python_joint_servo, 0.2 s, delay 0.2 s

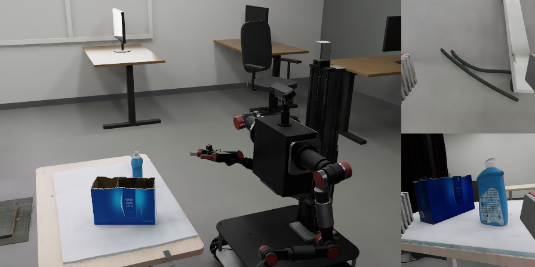R joints 81 -100 -103 -126 32 18 -33, 429 -145 120, 92 30 26, 34 -93 -11, 70. L joints -80 -86 102 -103 14 44 -20, 557 423 -309, 76 3 -65, 3 -100 -1, 70. Torso joints 176. Base. Camera 1129 1659 939, -35 -87 -34, -93 37 0
right.servo_j([1.413, -1.738, -1.792, -2.199, 0.566, 0.317, -0.584])
right.gripper.move(0.070)
left.servo_j([-1.392, -1.496, 1.773, -1.795, 0.242, 0.775, -0.351])
left.gripper.move(0.070)
torso.move(0.176)
base.move(0.000, 0.000, 0.000)

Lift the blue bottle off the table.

left.servo_j([-1.504, -1.235, 1.637, -2.072, -0.060, 0.740, -0.362])
base.move(0.000, 0.000, -0.001)
